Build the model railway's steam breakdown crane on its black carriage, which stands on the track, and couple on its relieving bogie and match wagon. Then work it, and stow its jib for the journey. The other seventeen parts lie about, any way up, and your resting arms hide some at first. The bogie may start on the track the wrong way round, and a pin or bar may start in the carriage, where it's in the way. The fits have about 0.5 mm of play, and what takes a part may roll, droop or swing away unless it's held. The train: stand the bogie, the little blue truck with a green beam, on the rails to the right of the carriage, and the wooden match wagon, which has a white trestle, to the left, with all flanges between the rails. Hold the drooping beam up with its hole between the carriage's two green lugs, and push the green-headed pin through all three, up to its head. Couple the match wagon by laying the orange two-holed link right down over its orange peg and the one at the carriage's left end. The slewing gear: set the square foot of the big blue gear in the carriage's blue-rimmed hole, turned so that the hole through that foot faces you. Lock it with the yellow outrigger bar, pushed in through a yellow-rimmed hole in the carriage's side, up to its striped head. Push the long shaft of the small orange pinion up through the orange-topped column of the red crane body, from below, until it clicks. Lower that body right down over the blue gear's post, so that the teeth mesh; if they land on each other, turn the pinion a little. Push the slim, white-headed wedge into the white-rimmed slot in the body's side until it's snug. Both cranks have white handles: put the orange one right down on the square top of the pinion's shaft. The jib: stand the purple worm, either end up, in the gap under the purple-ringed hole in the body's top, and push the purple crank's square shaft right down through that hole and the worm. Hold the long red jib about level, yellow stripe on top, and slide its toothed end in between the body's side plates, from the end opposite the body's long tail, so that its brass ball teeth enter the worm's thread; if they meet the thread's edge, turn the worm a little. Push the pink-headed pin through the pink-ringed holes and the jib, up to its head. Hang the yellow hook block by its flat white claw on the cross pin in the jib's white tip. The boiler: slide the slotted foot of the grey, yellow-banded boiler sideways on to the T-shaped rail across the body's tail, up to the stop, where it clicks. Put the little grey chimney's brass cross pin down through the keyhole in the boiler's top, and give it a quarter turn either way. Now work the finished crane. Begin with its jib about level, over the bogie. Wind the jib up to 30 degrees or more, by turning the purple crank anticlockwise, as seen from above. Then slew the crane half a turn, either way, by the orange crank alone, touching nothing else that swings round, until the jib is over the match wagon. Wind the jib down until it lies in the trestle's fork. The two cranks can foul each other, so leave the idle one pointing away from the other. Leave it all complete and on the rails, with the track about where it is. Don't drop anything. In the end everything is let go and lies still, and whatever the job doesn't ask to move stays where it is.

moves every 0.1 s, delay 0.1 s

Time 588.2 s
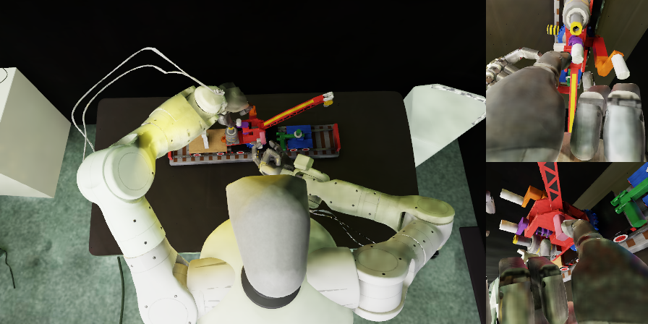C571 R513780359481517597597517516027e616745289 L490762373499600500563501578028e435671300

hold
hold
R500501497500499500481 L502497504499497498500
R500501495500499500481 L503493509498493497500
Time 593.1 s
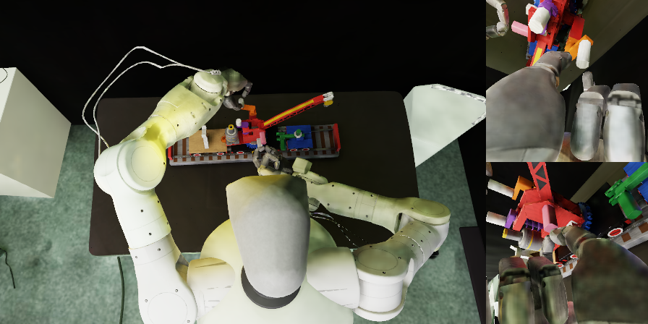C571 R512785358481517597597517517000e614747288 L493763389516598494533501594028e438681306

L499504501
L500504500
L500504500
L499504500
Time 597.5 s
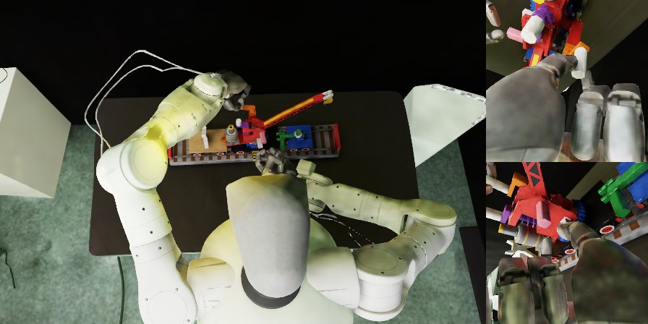C571 R516787355477518595597515521024e618744286 L493766389516599494533501595014e438683307

R511507492499498498500
R511506492499498499500
R506504495
R506504496500499499521
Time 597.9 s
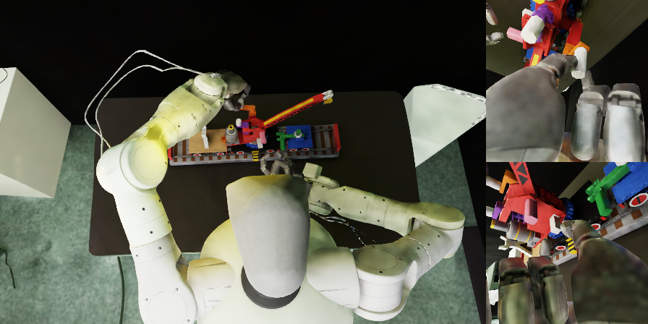C571 R520789352475520595596513523025e621742284 L493766389516599494533501595014e438683307

R509506495500498499521
R512507495499498499511
R512507495499498499500
R511506495
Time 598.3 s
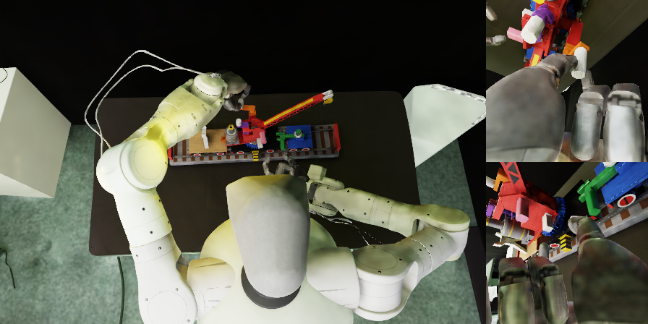C571 R524792350472521594596512525044e623740282 L493766389516599494533501595014e438683307

R509506495500498499500
R507505496
R507504497499499499512
R507504498499499499512
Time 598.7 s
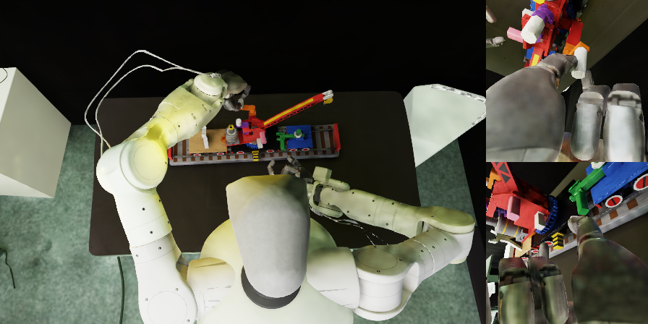C571 R528794349471521593596511527050e625738280 L493766389516599494533501595014e438683307

R507504498500499500507
R506504498500499500500
R505504498
R505503498500499499500
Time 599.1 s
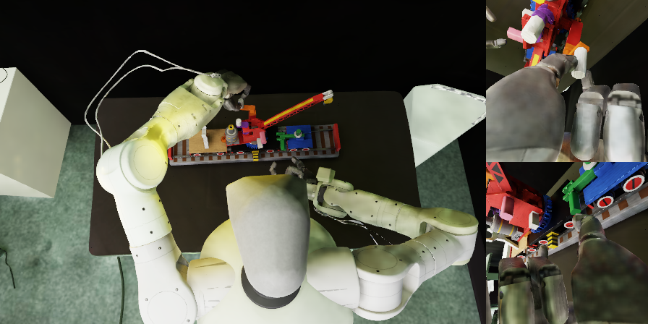C571 R530795349470522593595511528056e626737279 L493766389516599494533501595014e438683307

R505503498
R504502499500499499500
R503502499
R503502499499499500500
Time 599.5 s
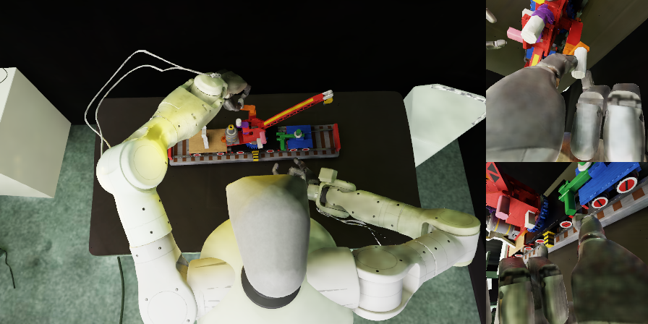C571 R532796348469522592595510529056e626736279 L493766389516599494533501595014e438683307

R503502499
R503502499
R503502499500499500500
R503502499
